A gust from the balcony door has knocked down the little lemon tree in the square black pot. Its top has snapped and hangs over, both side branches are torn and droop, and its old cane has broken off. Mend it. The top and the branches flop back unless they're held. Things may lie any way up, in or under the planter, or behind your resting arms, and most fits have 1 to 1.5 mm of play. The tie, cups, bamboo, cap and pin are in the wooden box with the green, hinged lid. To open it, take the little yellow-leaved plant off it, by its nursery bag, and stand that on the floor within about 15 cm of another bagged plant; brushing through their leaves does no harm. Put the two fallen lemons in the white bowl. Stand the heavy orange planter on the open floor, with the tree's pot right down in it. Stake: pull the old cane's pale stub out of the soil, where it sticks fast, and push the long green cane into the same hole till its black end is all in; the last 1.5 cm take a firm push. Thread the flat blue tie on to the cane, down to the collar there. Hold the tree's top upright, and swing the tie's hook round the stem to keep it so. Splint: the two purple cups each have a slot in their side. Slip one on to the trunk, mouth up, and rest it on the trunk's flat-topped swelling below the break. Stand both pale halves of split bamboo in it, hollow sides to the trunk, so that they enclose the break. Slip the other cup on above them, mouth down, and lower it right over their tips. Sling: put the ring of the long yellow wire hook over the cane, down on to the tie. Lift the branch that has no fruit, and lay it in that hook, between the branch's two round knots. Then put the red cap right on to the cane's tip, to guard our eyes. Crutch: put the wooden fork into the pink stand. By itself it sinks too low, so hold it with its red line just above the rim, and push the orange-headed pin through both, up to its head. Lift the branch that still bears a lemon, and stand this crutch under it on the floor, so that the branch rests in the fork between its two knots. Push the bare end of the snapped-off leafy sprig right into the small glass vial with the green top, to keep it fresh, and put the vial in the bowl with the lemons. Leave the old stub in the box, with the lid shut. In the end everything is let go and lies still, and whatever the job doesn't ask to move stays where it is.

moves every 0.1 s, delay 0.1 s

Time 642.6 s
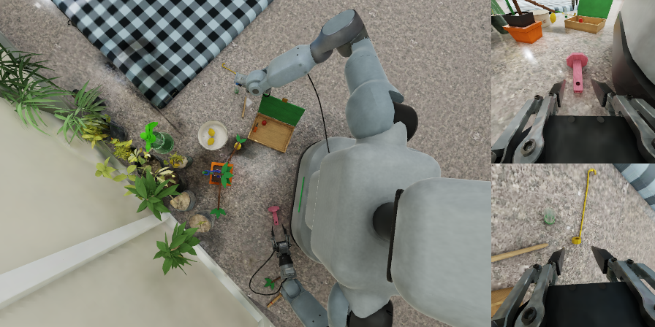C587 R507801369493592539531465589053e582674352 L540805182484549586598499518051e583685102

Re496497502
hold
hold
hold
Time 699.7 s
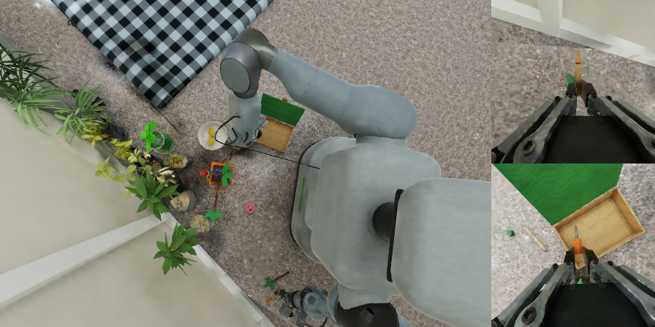C587 R516790305525593526563505423015e503634315 L536789103461588472418480553011e631661121

R495494495500511498490 L488477524509492502491
R498496492500513497490 L490477525511491501491
R496497490500511497490e496498492 L490478523510493501491
R496499487500511498490e495499489 L489478522509493501491
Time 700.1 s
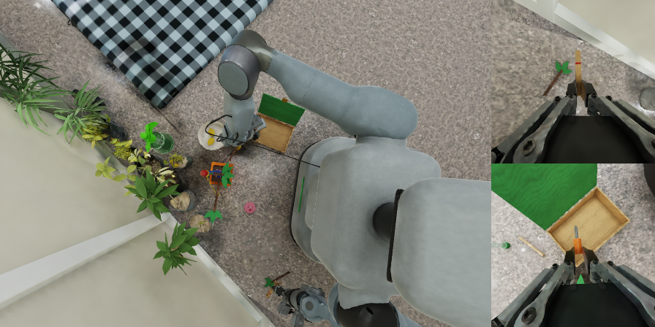C587 R516788301533592520549502413015e502632313 L533781114463591481412473539011e634659123

R497499487500513497490 L490478526510491500491
R497500490500511497490 L489479523509492501491
R497501486500512498490 L487480525510492502491
R499500482500514497490 L489481528511491501491
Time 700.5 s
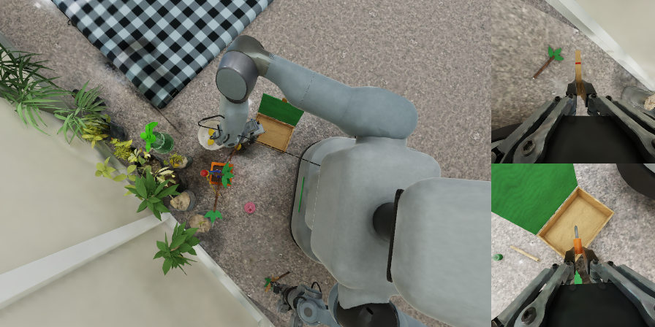C587 R516787296541590513532499405015e500633310 L530773124465593489408469524011e636660126

R498500487500510498490 L489483522509493501491
R497501487500511498490 L488485523510492502491
R499501482500515496490 L488486528512490501491
R497501487500510498490 L489488522509493501491e497506500
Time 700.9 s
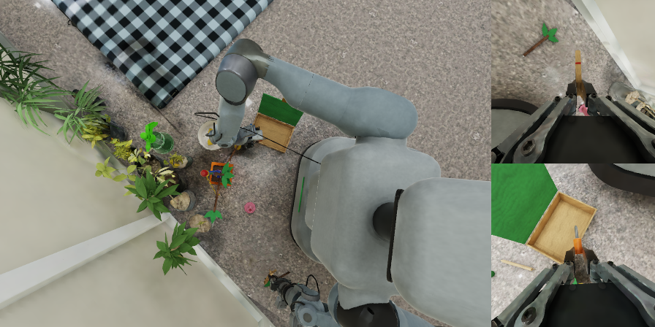C587 R517787289547588504513498401015e500635309 L527768135466594500406466507011e636663130

R496501487500510498490 L487489523509493502491e497506498
R499500482500515496490 L489491529512491501491
R498501488501510498490 L491493524509493501491
R498501489501510498490 L490495524509493501491
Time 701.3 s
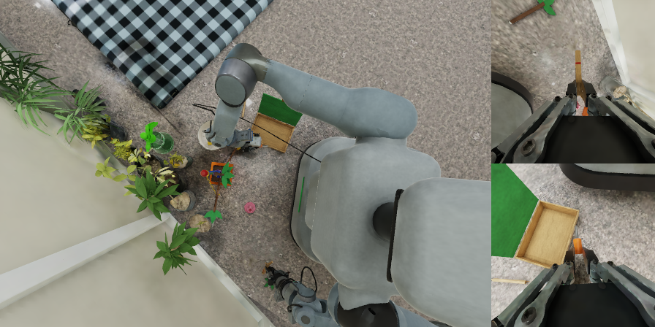C587 R517787282551586495495498400015e500638309 L523764145464593510407465491011e636666131

R499501483500515497490e505510510 L489496532513491501491e497511504
R498501489500510498490e507511514 L491497524509493501491e496505497
R498501486499511498490 L492499524509494501491
R498500480499515496490 L489500533513491501491
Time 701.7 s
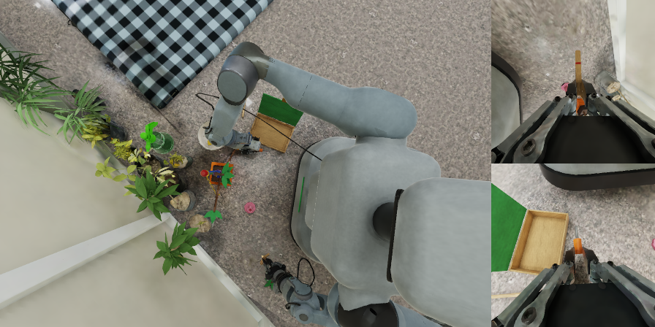C587 R517787276553584486478498402015e501641311 L520763155462591519409467476011e635670133

R499501489501511497490 L491500524510493501491
R499502489501510498490e507510512 L491502524510493501491e495507499
R499502484501514497490e510513516 L489505530512491501491e495509500
R499501486499512497490 L493505524509494500491
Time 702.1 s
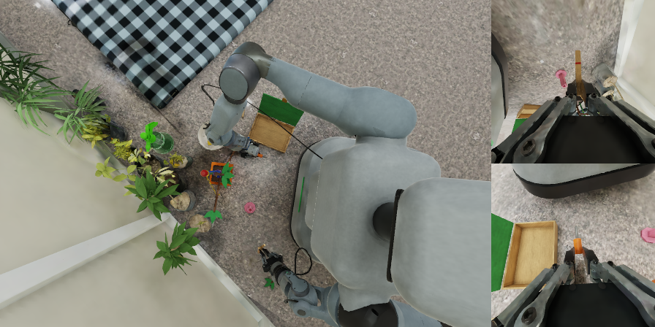C587 R518787269554581477460500408015e503644314 L516764166458586528413471460010e634674136

R498501486500511498490 L492505525510493500491
R498501484501514497490 L489507531512491501491
R500501488501510497490e508511511 L492506526510493501491e497509506
R501502489501511496490e511514514 L492507525510493501491e497507504
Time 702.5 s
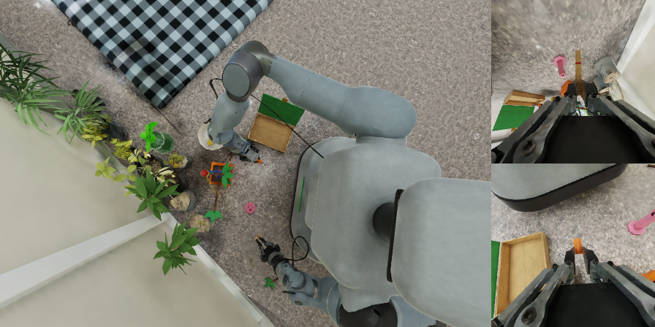C587 R518787263553578467444503417015e505647317 L513766177454581536418477447010e634679141

R498502482500515496490 L491509529512491501491
R499502487500511497490 L493507526511493500491
R500503489501511497490 L492507526510493500491
R499503486502514496490 L489508531512491501491e497512516
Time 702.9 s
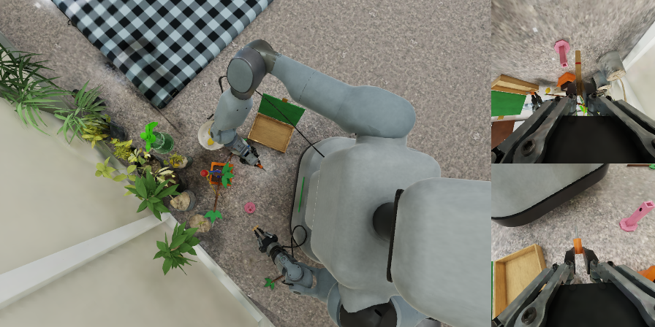C587 R518788257551576458431507428015e508651320 L510769187449575542425485436010e633682146

R500502489501510496490e509511510 L492506527511493501491e497508509
R501502488501510496490e511513511 L493507525510494500491
R499503484501515496490 L489508531512491501491
R500502487501511496490 L491506527510493501491
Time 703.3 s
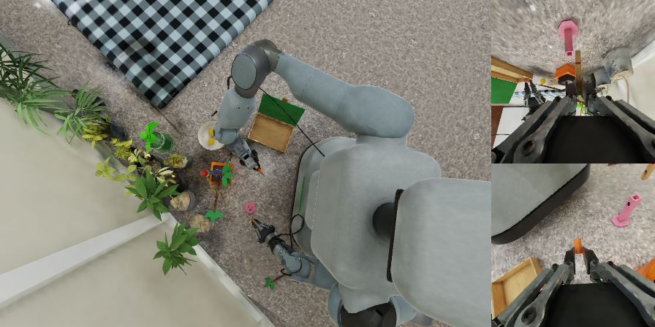C587 R517789251547574451419513442015e511655323 L506772198443568547433495426010e632686152

R501503487501511495490 L497503512505497500491e497503500
R499504483502515494490 L498500501e498501491
R501505482502517494490 L500500501
R502504482502517493490
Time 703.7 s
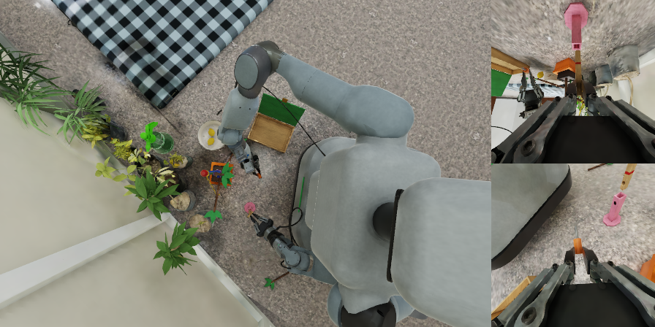C587 R517790245542571443411521460015e513658325 L505773203441564549436500423010e631688154

R502504482503517493490
R501505481503517493490e512514508
R502505481502517492490e514515508
R501505481502518492490
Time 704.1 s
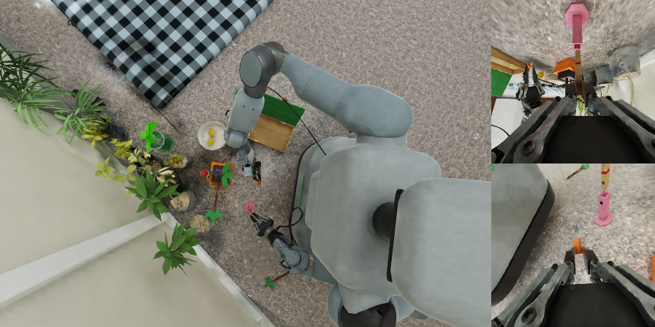C587 R518792237534570437406532485015e517663327 L505773203441564549436500423010e631688154

R501505482502517492490
R502505483502516492490
R502506483503517492490
R502506482503517492490
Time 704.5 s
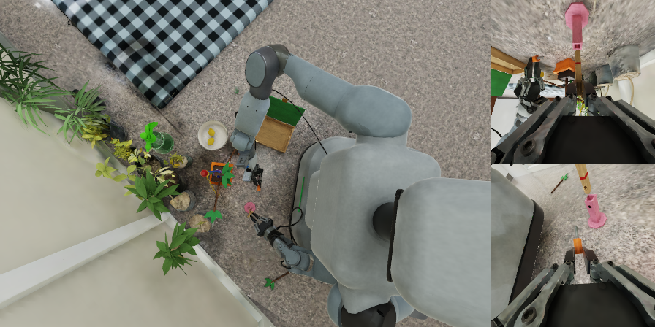C587 R518794230525568431410543510015e521668329 L505773203441564549436500423010e631688154

R503505482502516492490
R502505483502516492490
R502505485503515493490e515516504 Le499500495
R502505486502513494490e514515503 Le499500495
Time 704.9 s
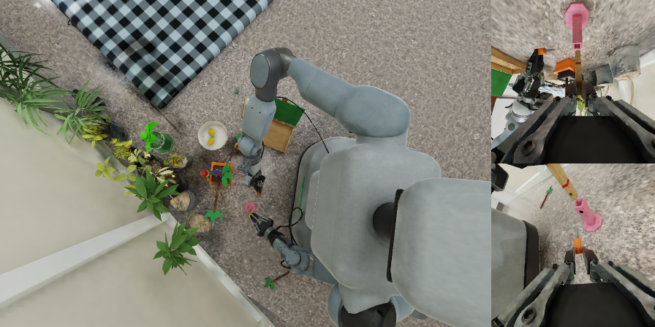C587 R518796223516569429421552533015e525673329 L505773203441564549436500423010e631688154

R502503487501511495490
R502502494501505497490
R501501495501504498490
R499502495501506497490
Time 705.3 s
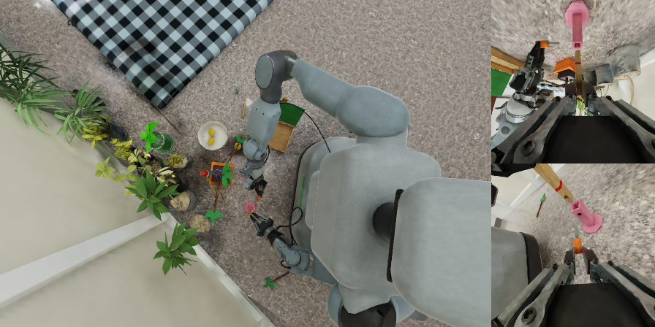C587 R518797219511569429429556544015e528677330 L505773203441564549436500423010e631688153

R502502493501506497490
R501503494501506497490
R501502493501507497490
R500502496501504498490
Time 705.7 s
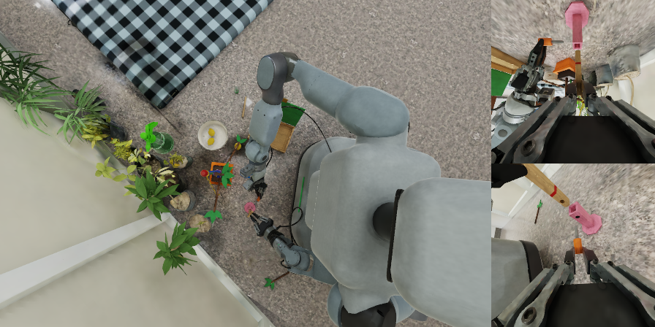C587 R518798216507570429436558551015e530679330 L505773203441564549436500423010e631688153

R502500498
hold
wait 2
L500505500500499500491
L500508500501497500491
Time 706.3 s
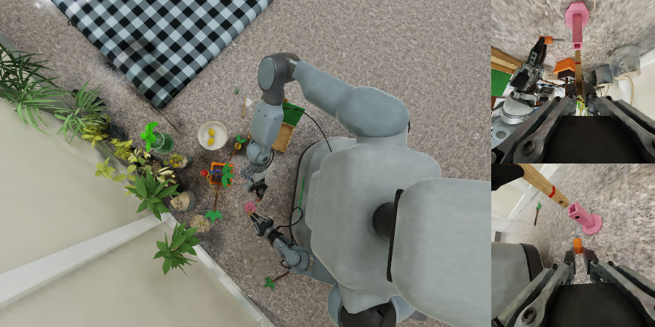C587 R519798215506570429438559552015e530679330 L505774203441564549436500423010e631688153

L500507501
L499506501
L498506500
L498505501
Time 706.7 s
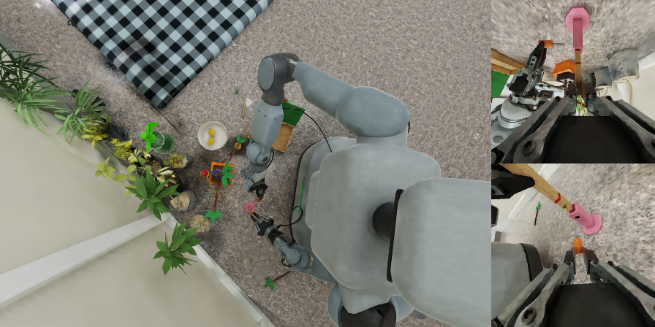C587 R519798215506570429438559552015e530679330 L505777203440564548438501422010e631688155

L498505501
L498506501
L499506501
L499503501
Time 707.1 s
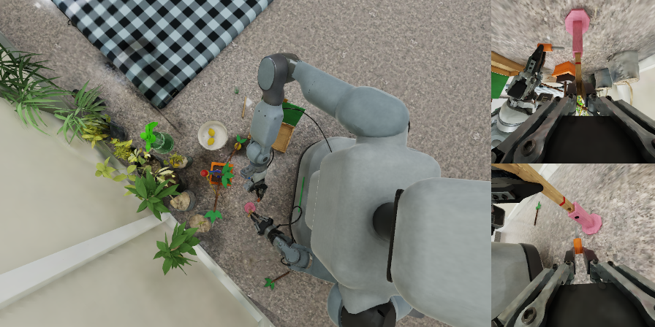C587 R519798215506570429438559552015e530679329 L505779203440564548438501422010e630689155

hold
L498499501
L498499501
hold
L499503500
L499506500
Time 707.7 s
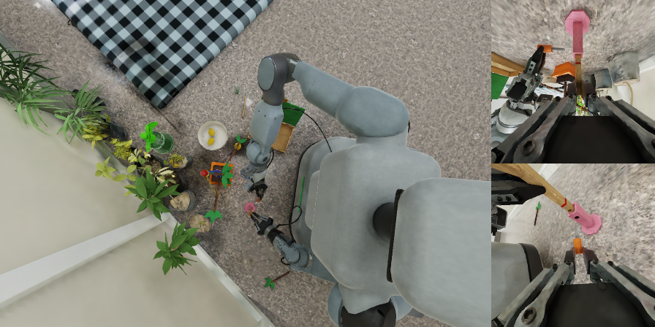C587 R519798215506570429438559552015e530679330 L505780203440564548438501422010e630689155

L500506500
L499505500
L499506501
L499504501
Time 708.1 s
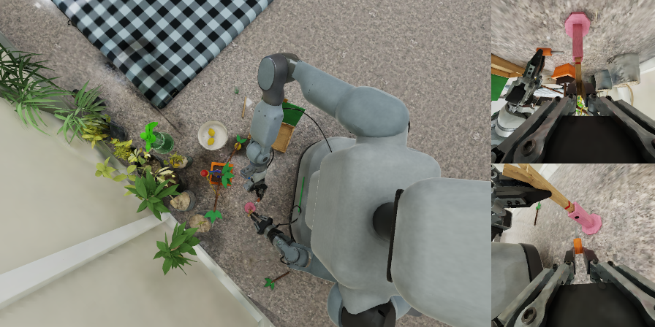C587 R519798215506570429438559552015e530679329 L505782203440564548438501421010e629690155

L500505501
L499506501
L500505501
hold
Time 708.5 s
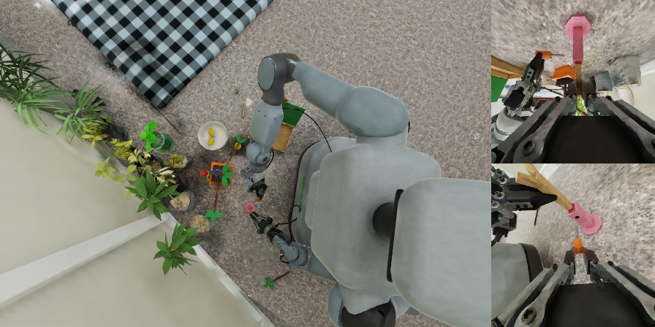C587 R519798215506570429438559552015e530679329 L505784203440564548438501421010e629691155

hold
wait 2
R496500497501500499490
R493500493502499499490
R493500494
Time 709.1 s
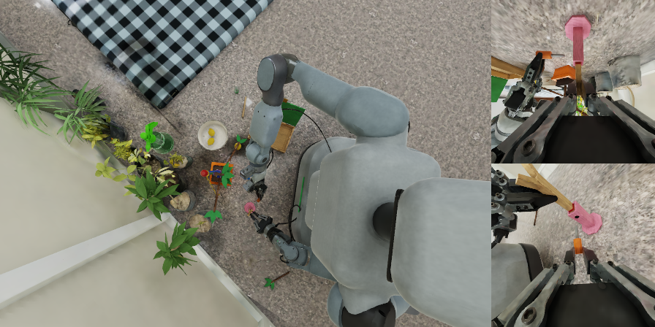C587 R518799215507571430439559553015e529680329 L505784203440564548438501421010e629691155

R494500496
R494501497501500499490
R496500496
R495500496
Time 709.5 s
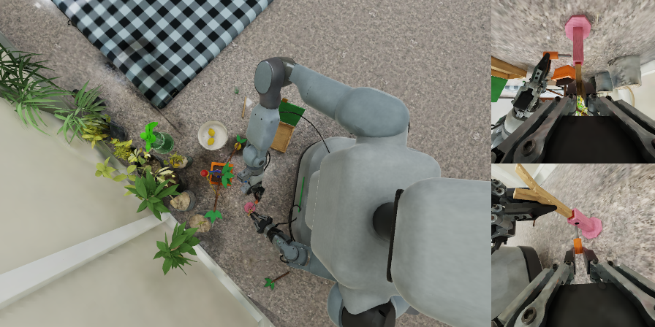C587 R516798212508571431439559553015e527680326 L505784203440564548438501421010e629691155

R496501496
R497500496
R497500496
R496500495
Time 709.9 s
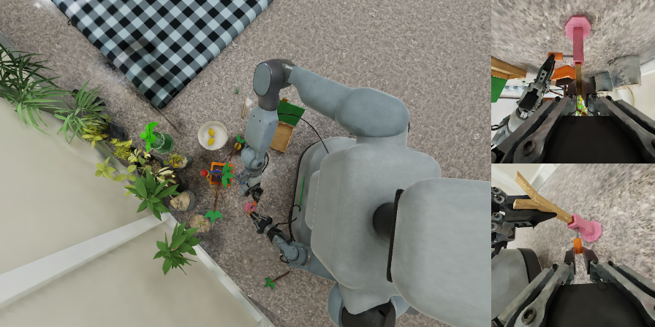C587 R514799211508572431439558553015e526680325 L505784203440564548438501421010e629691155

R497500495
R499500498
R500500500
hold
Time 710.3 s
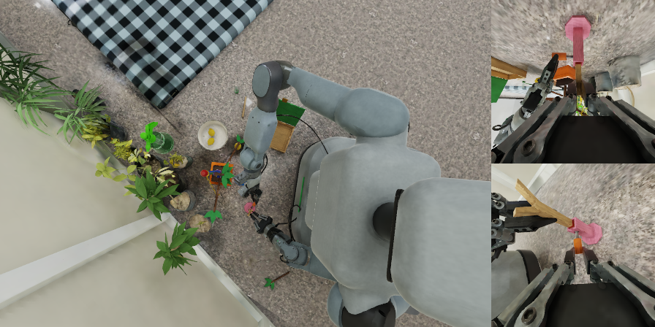C587 R513799210508572431439558553015e526681324 L505784203440564548438501421010e629691155

hold
R499500497
R497500495
R497500494
R497500494
R496500494499500501490
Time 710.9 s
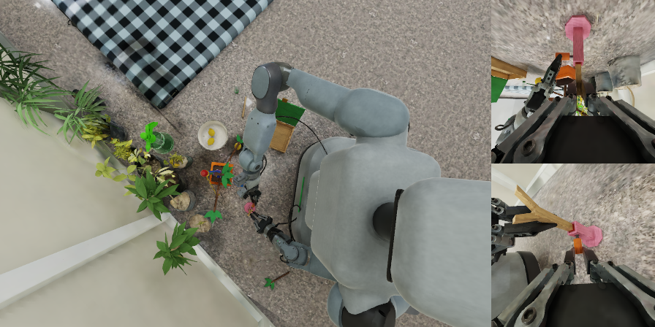C587 R512799208508572431439558553015e525681323 L505784203440564548438501421010e629691155

R497500495
R499500498
hold
hold
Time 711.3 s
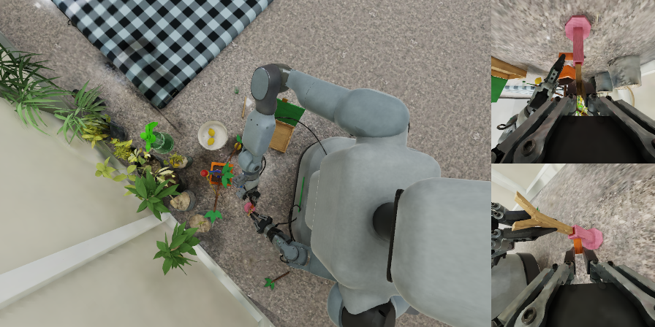C587 R511799207508571430438558553015e525681322 L505784203440564548438501421010e629691155

hold
R500500499499500500519
R500500499500500500519
R500500499500500500515
R501500500500500500505
hold
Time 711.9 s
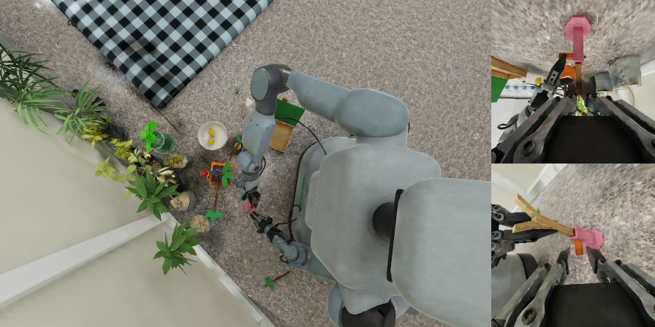C587 R510798207507571430438558553032e525681322 L505784203440564548438501421011e629691155

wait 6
R504493513
R508485525
R506487522
R502488518500499502500
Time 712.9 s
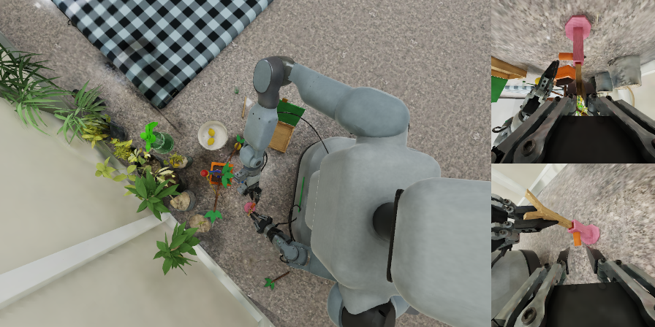C587 R512795213507571430438558553032e527678328 L505784203440564548438501421011e629691155

R499487521501498504500
R493487529503498505500 L500497500
R490486530503497507500e512482522 L499494500
R489486532504497508500e514482522 L500493500
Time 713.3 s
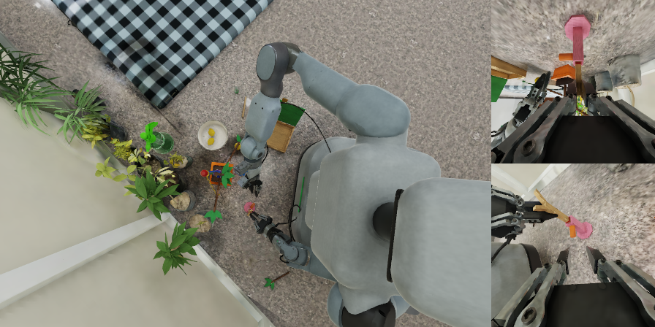C587 R511791223504573432433553553032e530672335 L505783203439563548438501421011e629691155

R493490520502499504500 L501496500
R492489518502498504500 L501498499
R491488527503497506500 L501499499500502499491
R489487534503497508500 L501498500
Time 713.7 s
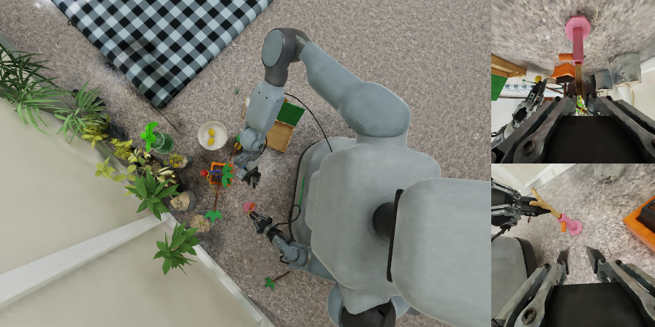C587 R507786233500576435428545552032e534666341 L505782204440563549438501422011e629691155

R494491521502498505500 L499499498
R494494520502498504500 L499499499500503501491
R491493528503497506500 L500500499500505500491
R487493536504498508500e520487515 L499501498499505500491
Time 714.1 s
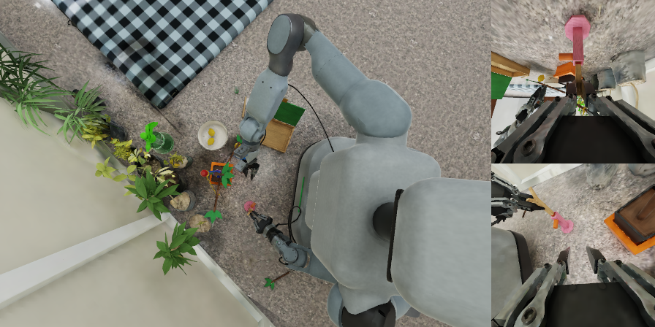C587 R504783244495578438422536551032e538659346 L505781204442563551435502424011e628691153

R492495522503498505500e515494510 L499501498
R493497520502499505500 L500501499499506500491
R491498527502497507500 L500501501499511500491
R488500536504497507500 L498501500499512500491e486511491
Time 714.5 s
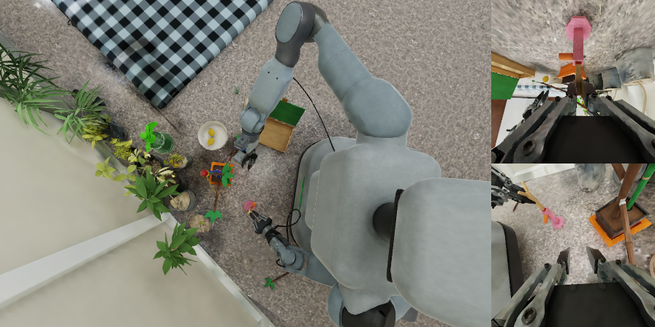C587 R500781255490580441417526550032e544656351 L505781205447564556429501430011e626693150

R491500524503499505500 L498501499500507500491e493508503
R491502523503499505500 L497501498500507501491
R491504530503497507500 L499501500499511500491
R488505537504497508500 L498501500499512500491e483512493
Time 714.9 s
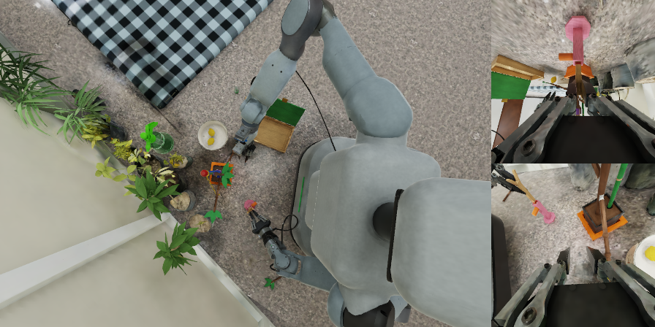C587 R496781265484581444414516548032e548653354 L505781206455563563419501441011e621696147

R492505526503499504500 L498501501500507500491e491509505
R492504524503499504500e510501504 L497502499500506500491
R490505529503497507500e512501504 L498501499499510500491
R489506531503498507500 L497501499499510501491
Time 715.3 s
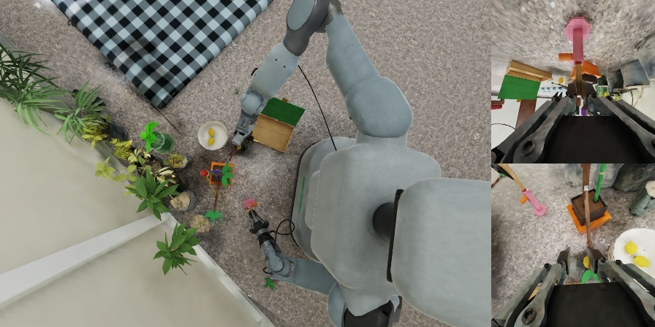C587 R492783277479582447411506545032e551651355 L505781207464563568412502452011e616699145

R492505525503499505500 L498500501500508501491e489510505
R496503513 L501502502500512500491e482514505
R500502505 L497501502500516500491
L494501500499518501491
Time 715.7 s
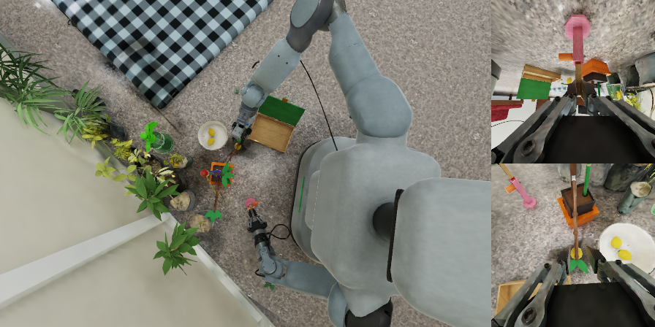C587 R489784284474582449410499544032e554651356 L506781209476563574405501469011e609704143

L496501502499519500491e463516493
L498501503499519500491e463516498
L494500504500518501491
L497501503500519500491
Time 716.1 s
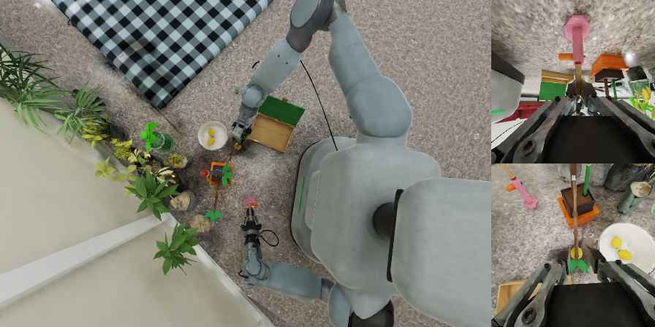C587 R489784284474582449410499544032e554651356 L506780210498563577400501496011e594709139

L497502502499519500491
L497502502499519500491
L497501503500519500491
L497501502500516500491
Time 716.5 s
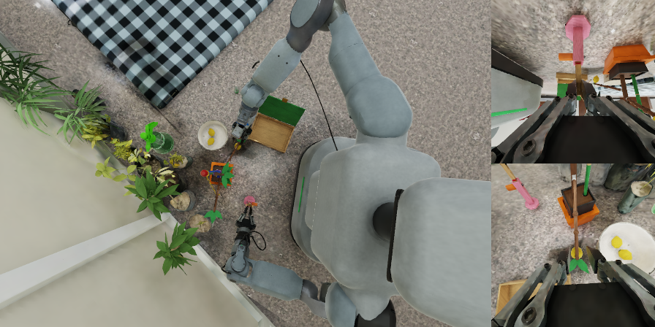C587 R489784285474582449410499544032e554651356 L506780212519563575403501525011e577712135

L497502501499513500491e467498490
L498503500499508500491e476495488
L499504498499505500491
L501505499
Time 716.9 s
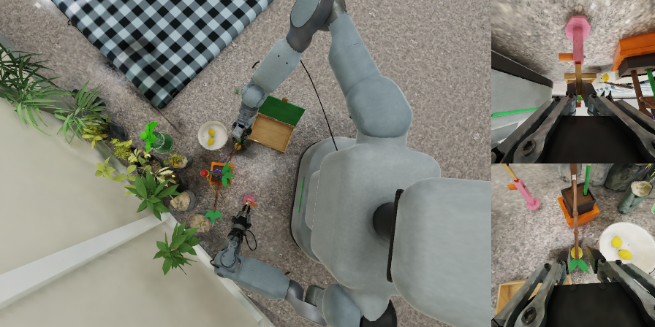C587 R489784285474582449410499544032e554651356 L505781213531564571408500540011e565712133

L500505498
L499507498
L499508499e493497494
L499506500e494497493
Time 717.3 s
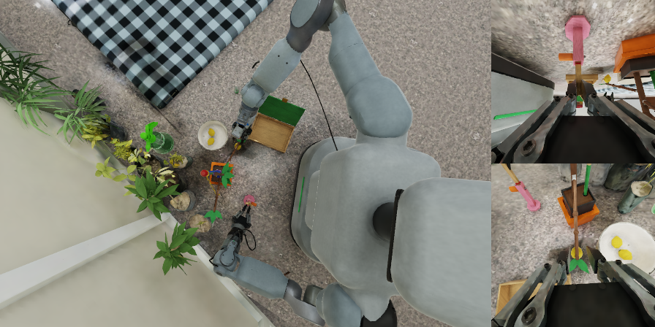C587 R489784285474582449410499544032e554651356 L505783213532563570409501541011e564712133

L500504497
L499501498
L499501498
L499501498
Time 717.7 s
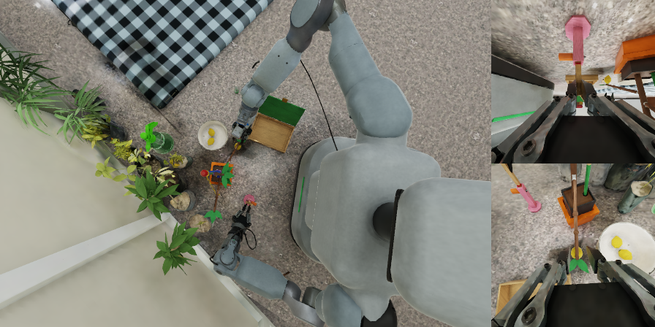C587 R489784285474582449410499544032e554651356 L505784213532564570409501541011e563712132

L499500498
L499500498
L499501497
L499501498
L499500498
L499500498
L499501498
L499501498
L499500498
L499500499
L499501500
L499501500500500500519
L499500499500500500519
L499500499500500500515
hold
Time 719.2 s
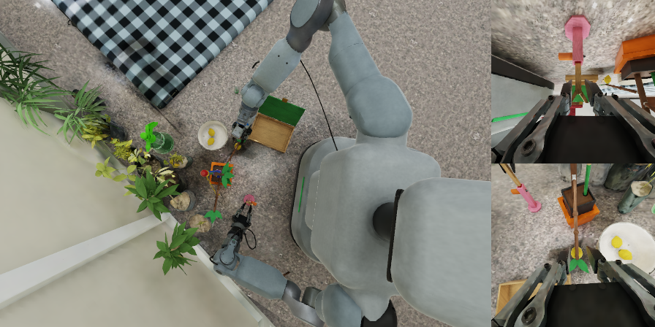C587 R489784285474582449410499544032e554651356 L505784214532564570409501541026e562712132

hold
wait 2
L496493491
L492485482
L490487483500500502500
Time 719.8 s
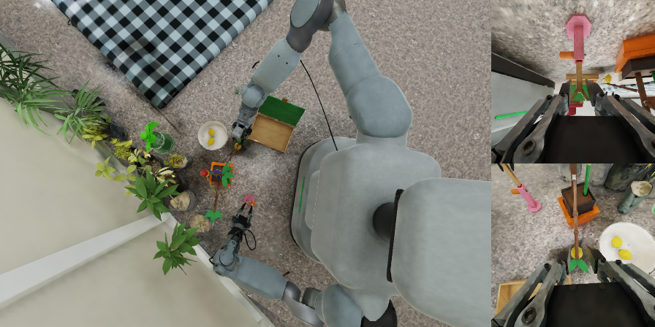C587 R489784285474582449410499544032e554651356 L505782212533563570409501542028e562711131

L493493490500500503500
L498496495502501505508
L499497495502502508508
L500498494504504512506
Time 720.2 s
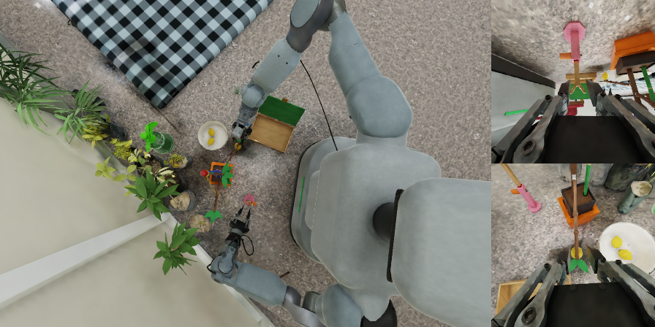C587 R489784285474582449410499544032e554651356 L502779208530564571410495543032e563710128

L500497494505506516500
L502498492505506517500e512485476
L502497494505506517500e510482473
L506499494504507516500
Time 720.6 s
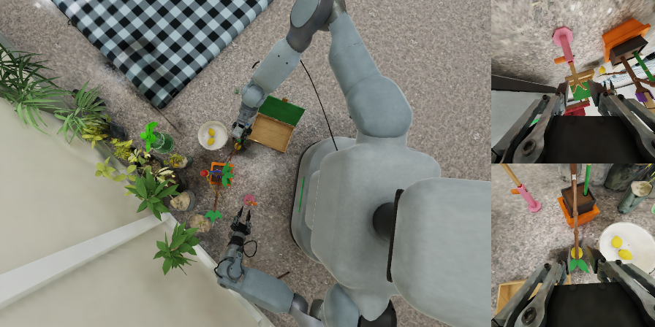C587 R489784285474582449410499544032e554651356 L501778206521564574418470549036e568706122

L506499498504507517500
L504499497503506517500e502474468
L503499497503506517500e479452446
L510502495502509517500
